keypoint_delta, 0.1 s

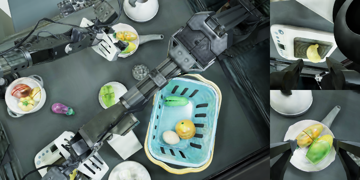R -44 678 285, 60 70 39, 66 -15 -74, 61. L -154 656 -108, -33 84 -43, 77 -2 -63, 47. Camera 753, 1 99 17, 100 -1 0

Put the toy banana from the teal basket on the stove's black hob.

R500500500500500500500500500 L509447516501499497495498504
